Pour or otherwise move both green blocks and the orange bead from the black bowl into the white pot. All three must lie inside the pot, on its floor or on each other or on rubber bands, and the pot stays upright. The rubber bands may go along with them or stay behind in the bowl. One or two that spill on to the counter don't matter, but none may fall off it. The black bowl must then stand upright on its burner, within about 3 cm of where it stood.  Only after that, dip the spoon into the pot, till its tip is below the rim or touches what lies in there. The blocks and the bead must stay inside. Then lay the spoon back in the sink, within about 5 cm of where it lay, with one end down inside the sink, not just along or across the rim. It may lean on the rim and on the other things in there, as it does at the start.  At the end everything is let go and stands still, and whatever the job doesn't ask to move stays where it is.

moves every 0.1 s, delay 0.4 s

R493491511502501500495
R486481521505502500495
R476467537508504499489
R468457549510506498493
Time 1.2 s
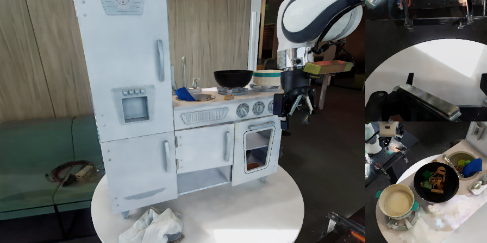C518 R582554394507599487410501456088e631458300

R464451557511507497488
R463450561511507497493
R463450563511507497488
R464451564511508496493
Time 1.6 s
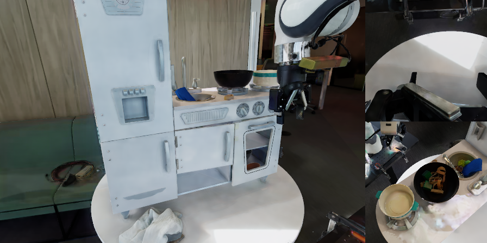C518 R578549399506599492409502457078e630457302

R465450565511508496488
R464450565511508496493
R464452565510508497488
R463454565510508497493
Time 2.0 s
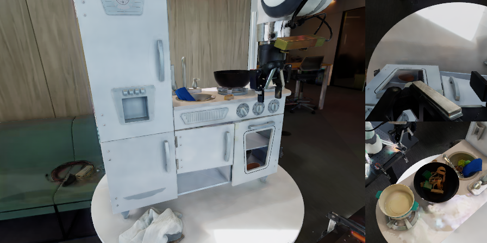C518 R568535415506600504407507463064e625455309

R462459567509508496488
R460464569509508496493
R458472572509508497490
R456478574509508497495
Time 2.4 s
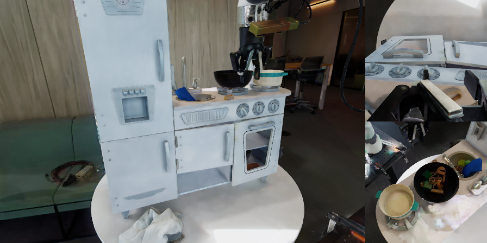C518 R555519434508598519405513471047e617454323

R460486569507508498493
R462492563506507498500
R469495550504506498500
R475496539503505498500
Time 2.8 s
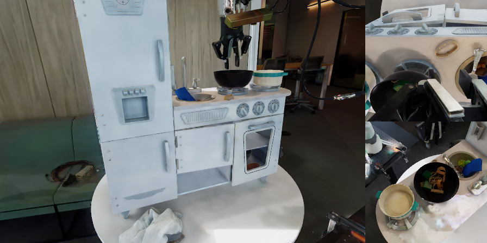C518 R544510453511595529404518478034e609457338

R484494524502504499500
R491493513501503499500
R497492506
R500492502
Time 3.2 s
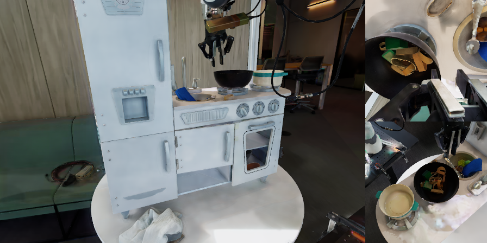C518 R535511469513593534403520484031e601462352

R500493501
R500494501
R499496501
R499498501
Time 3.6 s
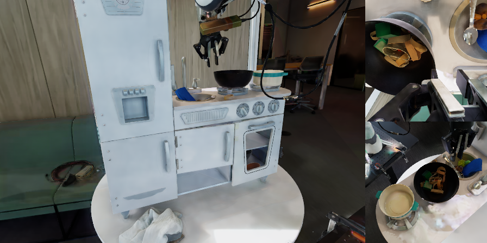C518 R532510472513593535403520485031e598464356

hold
hold
hold
hold
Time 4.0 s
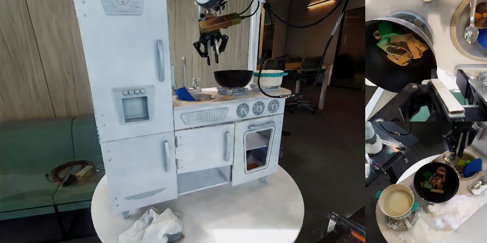C518 R532509472515593535403521486031e598465357

hold
hold
R506511508
R511522517
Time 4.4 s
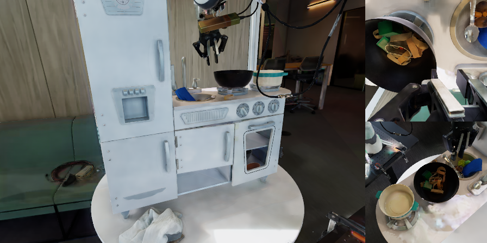C518 R532509472515593535403521487031e597466358

R511521517
R511527520
R510529518
R508523514
R507520511
R506517508
R505512506
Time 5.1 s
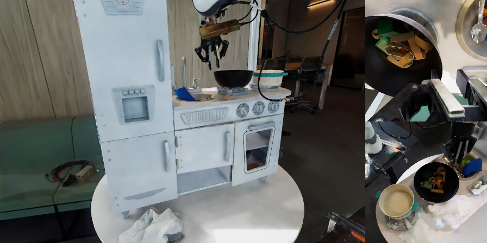C518 R535515476516593533403521488031e597467360

R505510505
R505506504501498501469
R505504503501498501469
R504503503501498501472
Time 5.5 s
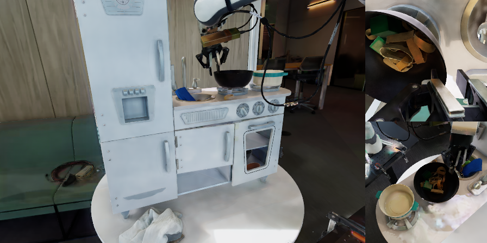C518 R536521479516593533403521488031e597468361

R504503503501498501482
R504503503501498501491
R504504501
R504503500
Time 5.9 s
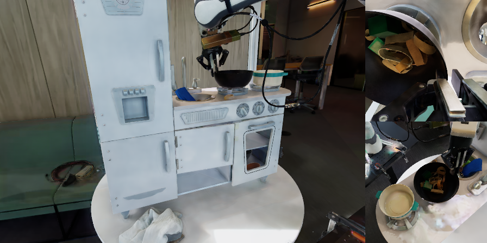C518 R536521480516593533403522488009e597468361

R504503499
R504503498
R503502497
R502503497
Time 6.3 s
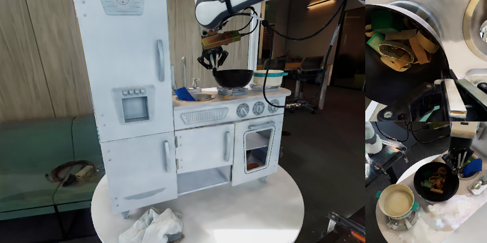C518 R536522481515593535403521487004e597468361

R501503497
R501497497
R500491497
R500484497
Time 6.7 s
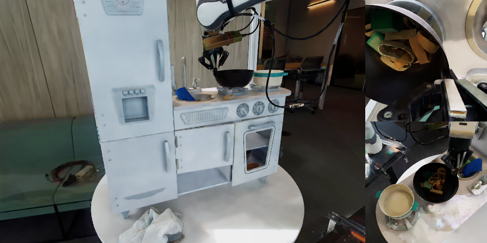C518 R537522481515592536403521486004e598467361

R500477497
R499477497
R497479497
R496482498
R495485498
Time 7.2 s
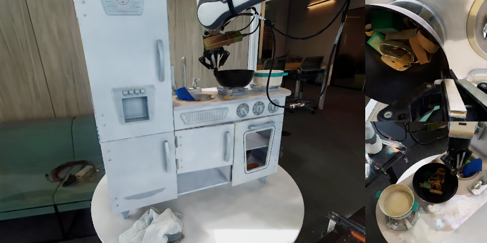C518 R537521481515592535403521486004e598467360

R495486499
R495486499
R494486500
R494489501
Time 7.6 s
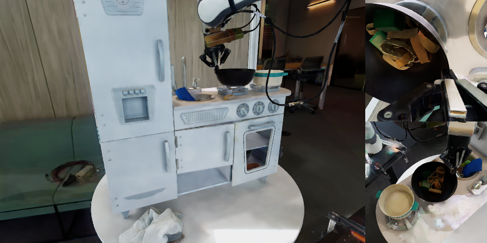C518 R538519481515592535403522486004e598467360

R494494501
R495499502
R496503503
R498503503
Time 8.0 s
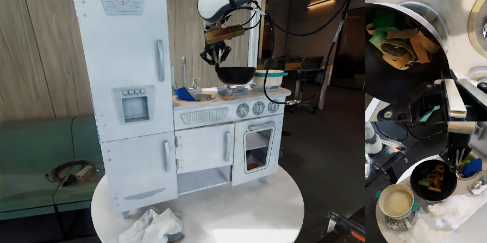C518 R538517480515593534403521486004e598467360

R500502502
hold
hold
R501498500
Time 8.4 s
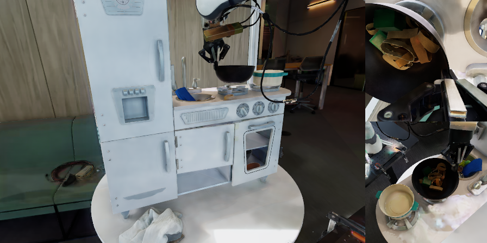C518 R537516480515593534403521486004e598467361

hold
hold
hold
hold
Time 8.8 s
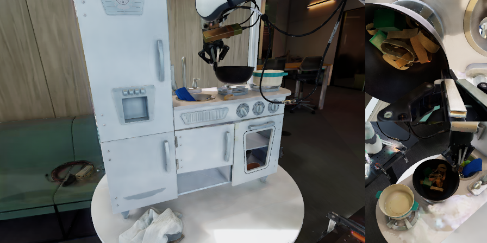C518 R536516481515593534403521486004e597468361

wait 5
R505489500500500504496
R508478501500500508496
R513458502499500516496
R518443503498499522496
R522439505498499525496
R523442506498499526496
R524455506498499526496
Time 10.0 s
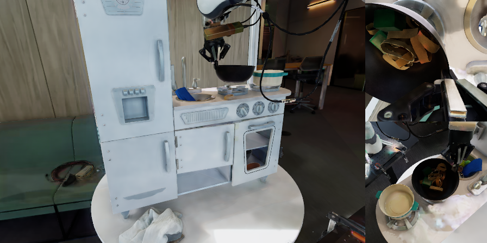C518 R538512481510594533402515487004e599466360

R523466507498499527496
R525473508499499527496
R527477509499499527496
R530480507499500527496
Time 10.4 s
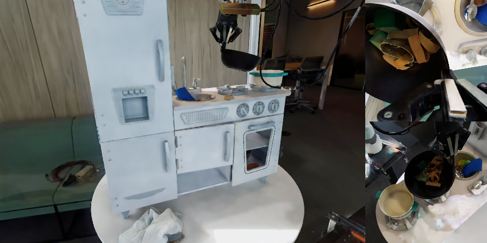C518 R545496481489595531401493487004e605464358

R532481506499501527496
R534483505499502527496
R535484505499502527496
R535487504498502527496
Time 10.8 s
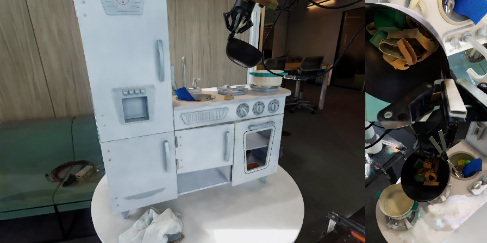C518 R553485483460588526408463486004e612461355

R535489503498502527496
R535491502497502526496
R534492501497502525496
R531493500497502525496
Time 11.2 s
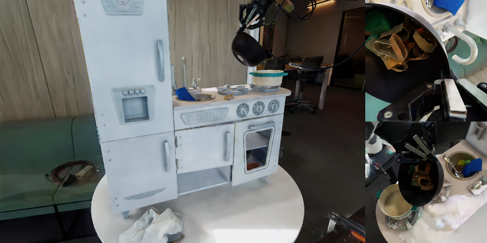C518 R562480486438574525422439487004e617460354

R529494500497502525496
R527495501497502525496
R526497502497502524496
R526498504497502524496
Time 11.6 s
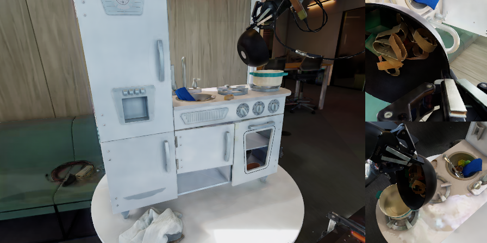C518 R571477487423559523438423489004e620460353

R526500505497502524496
R527501506497502525496
R528502507496503525496
R532504508496503525496
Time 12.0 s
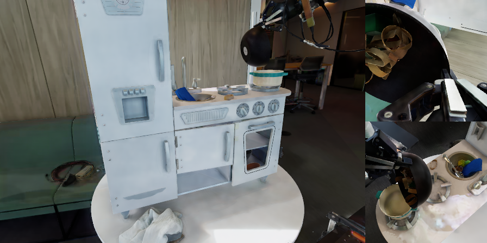C518 R578475486410537521460409491004e624460354

R535505508496503525496
R538506508496502525496
R539507508496502525496
R539508509496502525496
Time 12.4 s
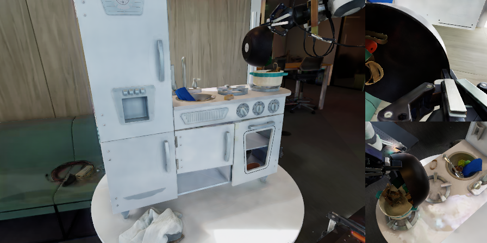C518 R585474486403516521483402494004e627461356

R537509509496503524496
R529509508496503519496
R525509507497503516496
R522507506497502514496
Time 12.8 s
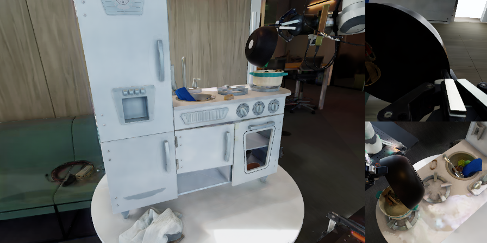C518 R593475487402496520503400496004e630463359

R521506506497502513496
R520507506497502512496
R518507506497503511496
R517508506497503510496
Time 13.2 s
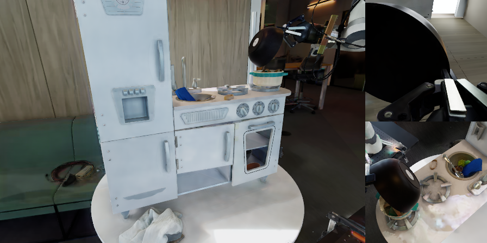C518 R601476488405478520522403498004e633466363

R517508506497503510496
R517508506497502510496
R515508505497502509496
R513507505497502507496
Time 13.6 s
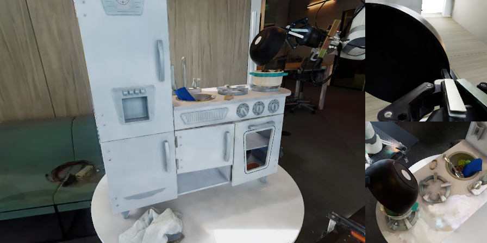C518 R604477488407471520530405499004e634467364

R510506505497503505496
R508505505497503504496
R508504505497503504496
R508504504497503504496
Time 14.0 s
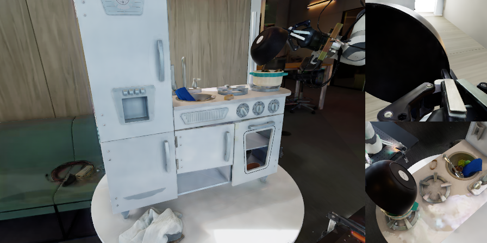C518 R606478489409465520536407499004e635468366

R507505504497502503496
R505504503498502502496
R502502503
R500500503
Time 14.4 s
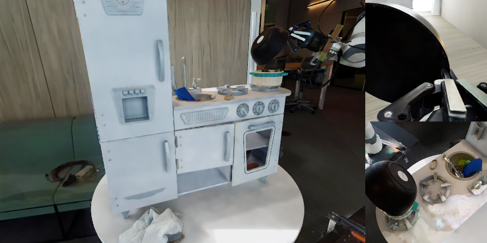C518 R607478489410463522538408499004e636468366

R499500502
R499500502
hold
hold
